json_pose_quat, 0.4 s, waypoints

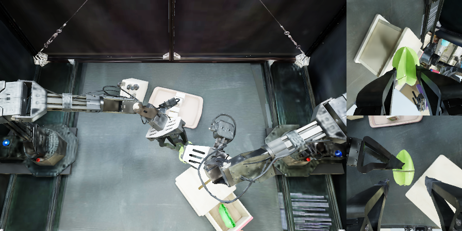R -65 -76 231, 45 23 -86, -21 -91 -35, 52. L -33 -40 175, -38 -68 -62, -1 -67 74, 27. Camera -255 1 1016, 37 -1 -93, 0 -100 1
{"right": {"position": [-0.065, -0.076, 0.231], "rotation": [0.152, -0.955, 0.143, -0.211], "gripper": 0.052}, "left": {"position": [-0.033, -0.040, 0.175], "rotation": [0.397, 0.897, -0.083, -0.172], "gripper": 0.027}}

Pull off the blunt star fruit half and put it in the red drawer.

{"right": {"position": [-0.062, -0.076, 0.228], "rotation": [0.148, -0.954, 0.144, -0.216]}, "left": {"position": [-0.031, -0.042, 0.180], "rotation": [0.405, 0.895, -0.083, -0.169], "gripper": 0.000}}
